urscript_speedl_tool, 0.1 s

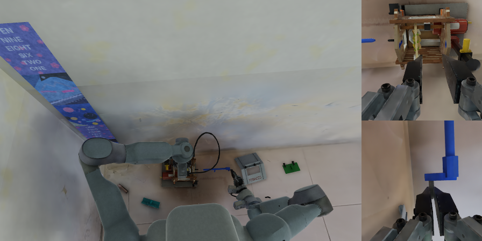R 305 1441 314, -28 42 86, -2 -90 43, 5. L -2 1252 292, 0 100 1, -100 0 -2, 22. Camera 1572, -1 91 41, 100 1 0

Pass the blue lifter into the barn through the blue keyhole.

speedl(in_tool([0.035, -0.002, 0.012, -0.10, 0.02, -0.01]), a=5) # right
rq_move(255) # right
speedl(in_tool([0.000, 0.000, 0.000, 0.00, 0.00, 0.00]), a=5) # left
rq_move(203) # left
